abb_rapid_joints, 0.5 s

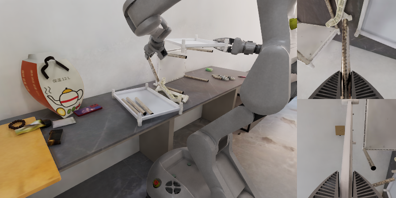R joints -128 -18 35 -113 114 -39 31, 366 -346 389, 94 32 9, 8 3 -100, 30. L joints 30 52 67 -117 80 -3 -42, 625 14 305, 75 -38 -54, 13 88 -45, 21. Camera -281 782 503, 70 -59 -39, -65 -76 0
T_ROB_R: MoveAbsJ [-127.7,-18.4,34.8,-113.5,114.1,-38.6,31.3], vmax, fine, tool0;
T_ROB_R: g_MoveTo 29.5;
T_ROB_L: MoveAbsJ [30.5,52.1,67.1,-117.3,80.3,-2.5,-42.0], vmax, fine, tool0;
T_ROB_L: g_MoveTo 20.7;

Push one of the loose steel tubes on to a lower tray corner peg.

T_ROB_R: g_MoveTo 0.0;
T_ROB_L: MoveAbsJ [21.3,40.1,75.7,-106.6,104.8,-16.1,-44.8], vmax, fine, tool0;
T_ROB_L: g_MoveTo 13.1;
